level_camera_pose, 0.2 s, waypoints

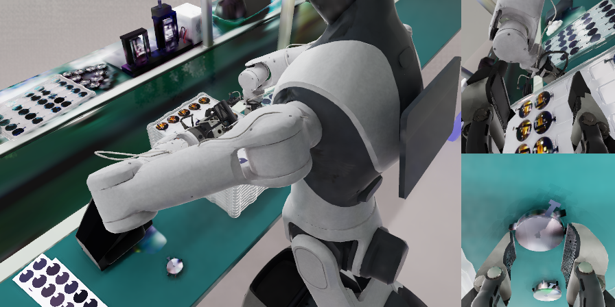R 88 913 1060, 1 100 0, 56 0 83, 45. L 8 659 830, 67 -1 74, 57 64 -51, 54. Camera 937, 0 71 71, 100 0 0
R522728515501600500556500583045 L502665457567499574557564449054

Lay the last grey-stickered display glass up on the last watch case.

R522727515501600500556500583060 L502665457567499574557564449055
